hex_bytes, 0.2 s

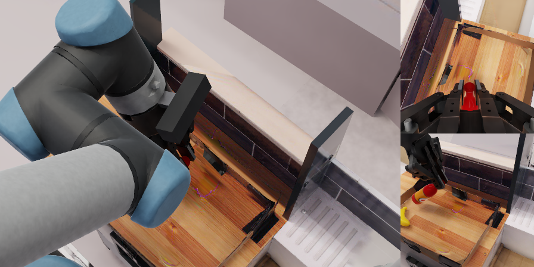R -27 751 354, 33 93 -15, -44 1 -90, 15. Camera 852, 0 89 46, 100 0 0

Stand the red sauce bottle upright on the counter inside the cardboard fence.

7FB80079F80E9E67FEFEF
